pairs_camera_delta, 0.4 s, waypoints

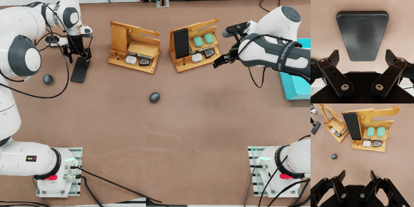R 303 -180 926, -29 23 93, 88 -33 35, 88. L -432 -223 1151, -8 80 60, 98 16 -8, 88. Camera 1045, -3 -32 -95

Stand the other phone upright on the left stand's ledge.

R: grip=+1 | L: position x=-3 y=+32 z=+27 grip=+1
